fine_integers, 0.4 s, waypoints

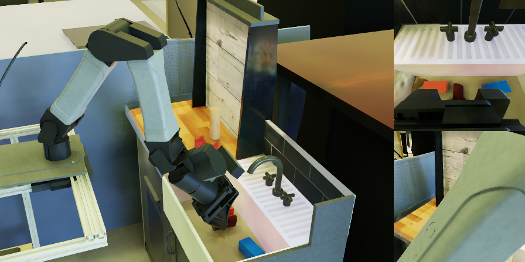R 330 -212 25, 69 1 -72, -1 -100 -2, 25. Camera -40 -1031 761, 31 82 -48, 93 -36 0
33026,-21191,2454,-29016,181,-11722,2452

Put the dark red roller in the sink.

32910,-21088,2339,-29061,147,-11707,4222
